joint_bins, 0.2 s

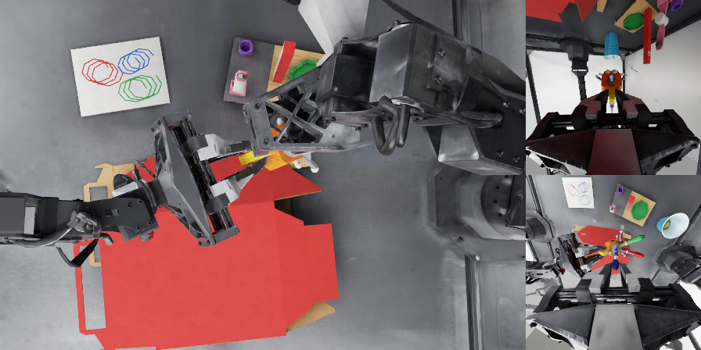R joints -12 4 -29 2 107 66, 79 -92 358, -2 13 -99, 22 -97 -13, 14. L joints -3 -3 23 81 23 92, 59 -43 261, 35 -86 -38, 93 37 2, 12. Camera 1 -9 867, 6 -7 -100, -2 -100 7

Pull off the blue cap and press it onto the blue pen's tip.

128 128 128 128 128 128 0 128 128 128 128 128 128 0
